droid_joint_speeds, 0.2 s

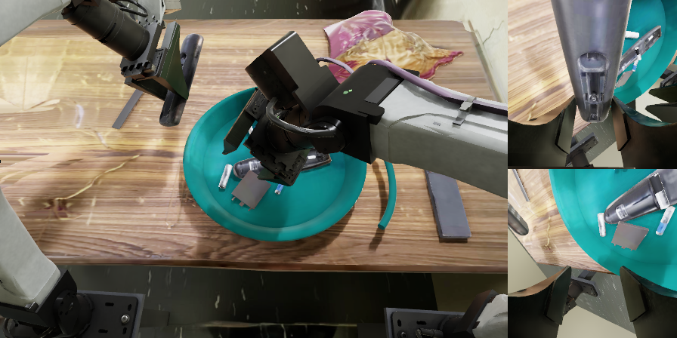R joints 49 97 72 -33 -2 75, 247 35 136, 33 43 -84, -34 -78 -53, 69. L joints -7 114 99 -63 31 3, 374 175 145, 11 -53 -84, -27 -83 49, 48. Camera 7 -1 599, 43 5 -90, 5 -100 -2

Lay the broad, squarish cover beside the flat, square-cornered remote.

[0.22, 0.51, 0.56, -0.62, 0.33, 0.33, 0.21, 0.01, 0.23, 0.38, -0.24, -0.58, 0.13, 0.95]
